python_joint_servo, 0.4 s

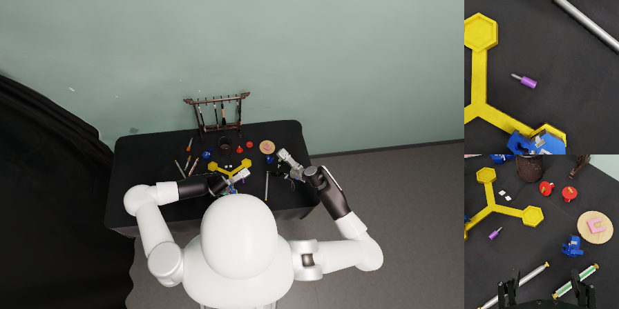R joints 9 66 -13 -111 46 45 28, 447 -237 151, 50 50 -70, 70 -71 0, 70. L joints -76 28 103 -101 -105 54 31, 355 11 36, 13 -22 -97, -85 -53 0, 48. Camera 0 -2 1267, 44 0 -90, -5 -100 -2
right.servo_j([0.151, 1.153, -0.234, -1.934, 0.794, 0.788, 0.486])
right.gripper.move(0.070)
left.servo_j([-1.334, 0.491, 1.796, -1.761, -1.825, 0.934, 0.547])
left.gripper.move(0.048)

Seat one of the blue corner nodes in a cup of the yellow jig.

left.servo_j([-1.358, 0.469, 1.837, -1.739, -1.841, 0.912, 0.529])
left.gripper.move(0.004)
